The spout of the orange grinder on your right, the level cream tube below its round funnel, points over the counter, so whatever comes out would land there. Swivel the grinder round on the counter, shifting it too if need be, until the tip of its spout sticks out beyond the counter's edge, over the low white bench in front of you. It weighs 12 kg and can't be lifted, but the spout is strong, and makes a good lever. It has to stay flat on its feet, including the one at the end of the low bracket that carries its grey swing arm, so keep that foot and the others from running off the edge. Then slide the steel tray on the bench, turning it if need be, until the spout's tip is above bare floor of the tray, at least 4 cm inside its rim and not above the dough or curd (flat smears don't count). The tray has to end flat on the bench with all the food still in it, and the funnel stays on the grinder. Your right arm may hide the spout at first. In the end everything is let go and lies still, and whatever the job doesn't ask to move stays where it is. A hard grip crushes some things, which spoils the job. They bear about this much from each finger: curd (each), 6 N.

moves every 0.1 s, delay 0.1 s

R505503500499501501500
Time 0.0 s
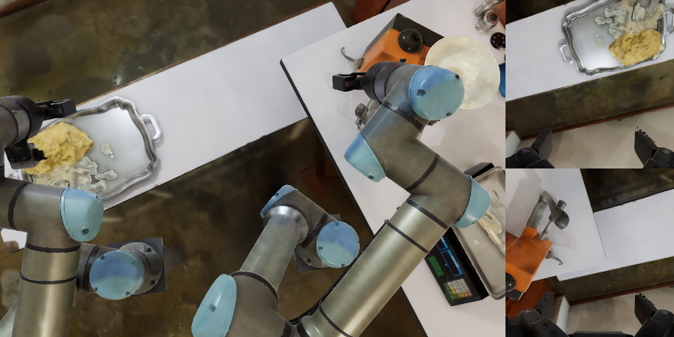C581 R565700331495588547401501487088 L397703312493589545401500486087

R518512500497505503500
R536526499493511506500
R554540496490516509500
R567549489487521513500
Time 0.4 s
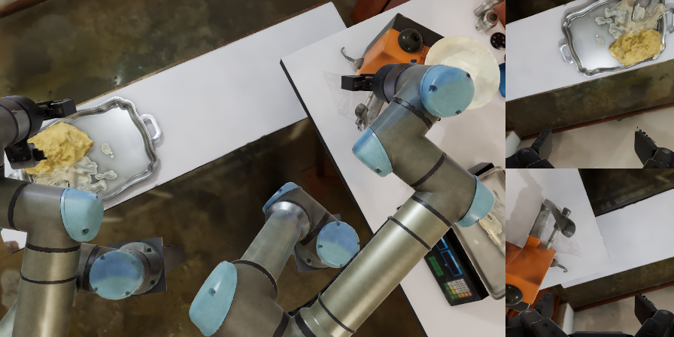C581 R573706331494590543400496495088 L397703312493589545401500486087

R575555480487524516500
R577559470487527519500
R574560460489528521500
R567558452490529523500
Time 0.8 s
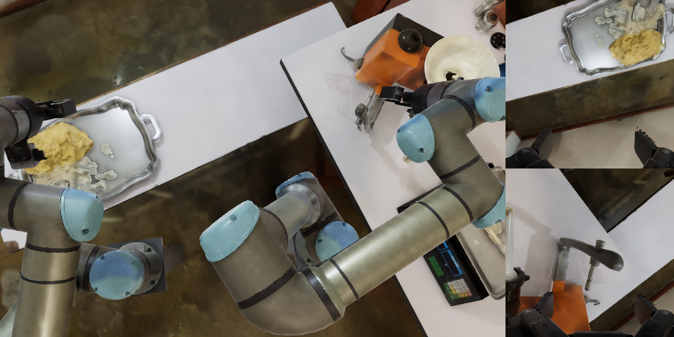C581 R600726322486594531406477527088 L397703312493589545401500486087

R557553448493528523500
R546547448495526522500
R535540452497524520500
R526532459499520517500
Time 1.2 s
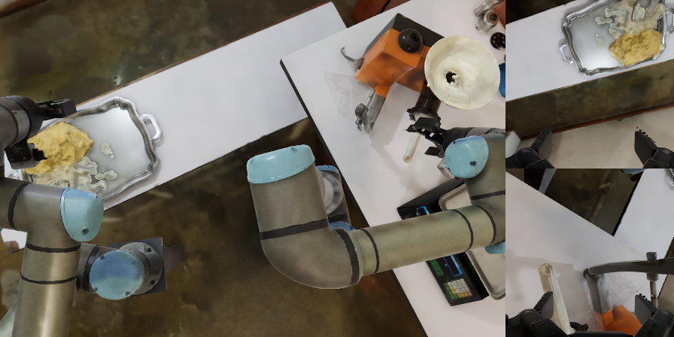C581 R619745304470590531431457558088 L397703312493589545401500486087

R517523468500516513500
R510513480501510508500
R504505491500504504500
R501501498
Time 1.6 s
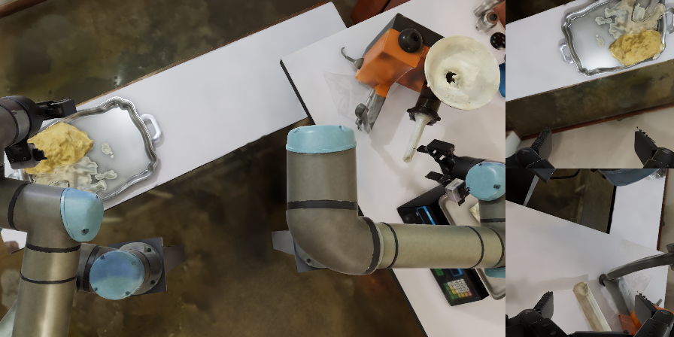C581 R625753293463585537450448569088 L397703312493589545401500486087

hold
hold
hold
R500505502501495504500
R501510504502489508500
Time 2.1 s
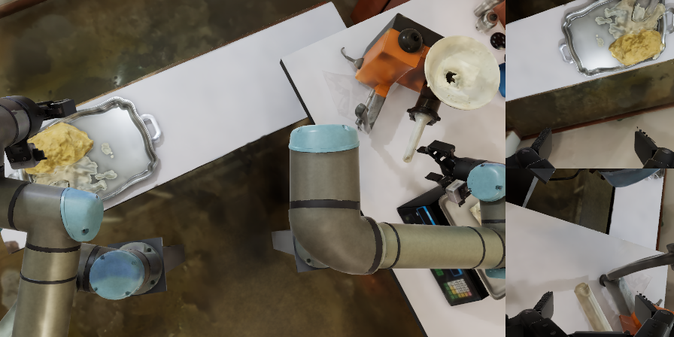C581 R625753293462585537450448569088 L397703312493589545401500486087

R501515505502485511500
R501515504502484512500
R500515504502484512500
R500514504503484512500
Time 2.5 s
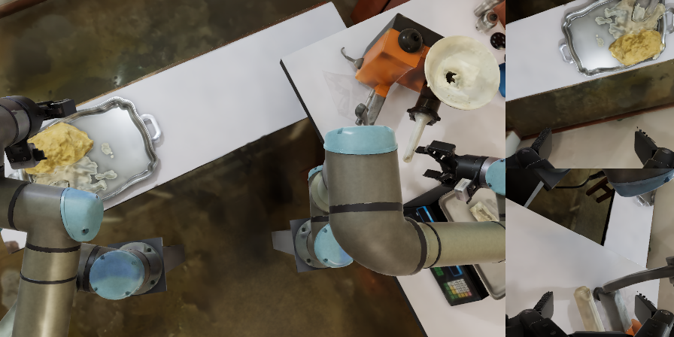C581 R625758294445578531446439558088 L397703312493589545401500486087

R499514505503485512500
R499514505502485512500
R498514505502485512500
R497513505502485511500
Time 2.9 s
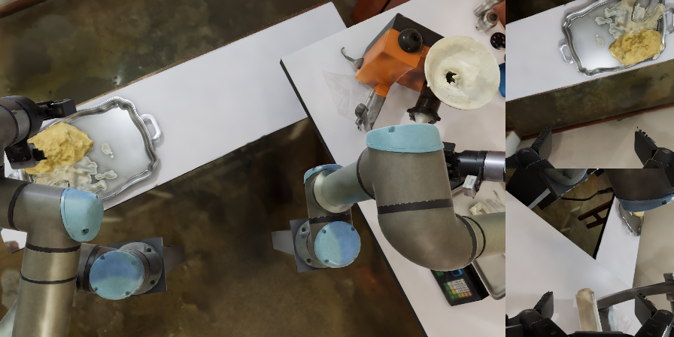C581 R625763296429567521446429546088 L397703312493589545401500486087

R498509503502490507500
R497507503501491506492
R496506503501491507492
R495508504501489508493
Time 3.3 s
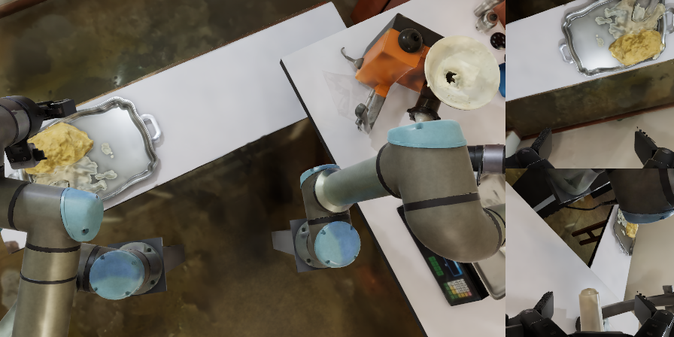C581 R624766297420559512448423537084 L397703312493589545401500486087

R495507504502491507492
R495505503502492506492
R495504503501492506492
R495504502501493506500
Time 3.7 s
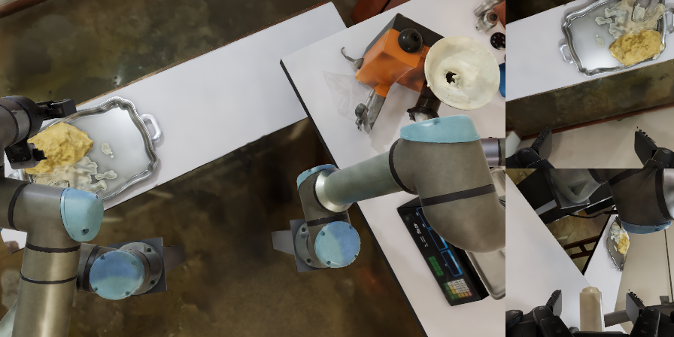C581 R622768299415552504451418529072 L397703312493589545401500486087

R496503502500495504500
R497502502501496503492
R497502502500495503492
R496502502501495504493
